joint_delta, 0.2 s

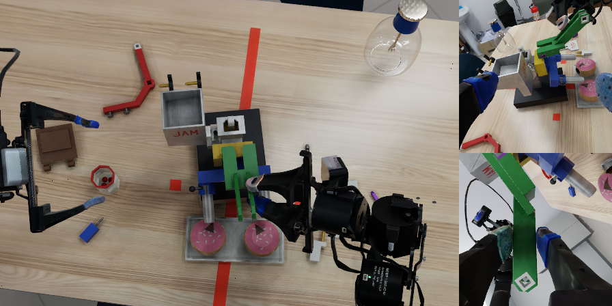R joints 1 10 7 87 83 -32 -83, 252 -32 169, 20 92 -34, -59 -16 -79, 20. L joints -36 -71 73 72 -8 -31 -71, 251 172 234, 25 -96 -14, -93 -20 -30, 91. Camera 60 -25 895, 32 4 -95, 12 -99 0

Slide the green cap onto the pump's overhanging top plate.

R510482502479492506496486 L500500500500500500500501
